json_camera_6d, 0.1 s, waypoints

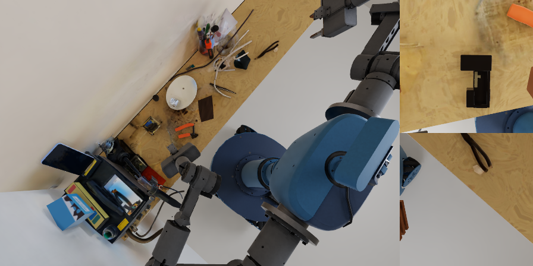R 411 -387 868, -28 3 96, 0 -100 3, 68. L -93 83 954, -21 -9 97, 80 -59 12, 68. Camera 1062, 0 -19 -98
{"right": {"position": [0.411, -0.387, 0.868], "rotation": [-0.961, -0.004, -0.276, -0.005, -0.999, 0.033], "gripper": 0.068}, "left": {"position": [-0.093, 0.083, 0.954], "rotation": [-0.564, -0.801, -0.200, 0.798, -0.591, 0.117], "gripper": 0.068}}

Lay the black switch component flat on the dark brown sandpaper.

{"right": {"position": [0.411, -0.387, 0.867], "rotation": [-0.961, -0.004, -0.277, -0.005, -0.999, 0.032], "gripper": 0.068}, "left": {"position": [-0.092, 0.085, 0.963], "rotation": [-0.567, -0.800, -0.198, 0.796, -0.593, 0.117], "gripper": 0.068}}
